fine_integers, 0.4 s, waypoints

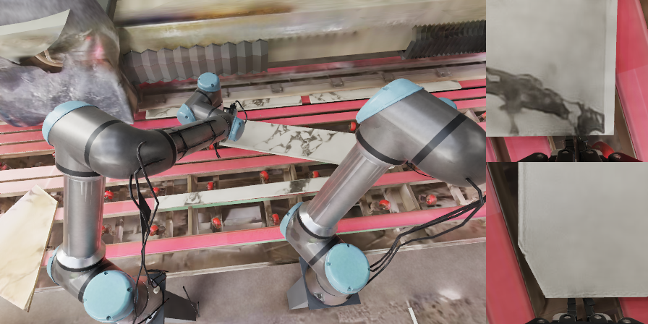R 405 -692 14, 0 0 -100, 96 -29 0, 10. L 613 16 12, 0 1 -100, -96 29 0, 6. Camera -105 -40 1002, 50 -3 -86, -11 -99 -2
40539,-69233,1415,25229,18704,-80,981,61260,1569,1239,-18681,25241,109,598

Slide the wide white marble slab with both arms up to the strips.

40990,-68871,1381,25073,18923,-79,929,61232,1185,1423,-18942,25120,-18,659
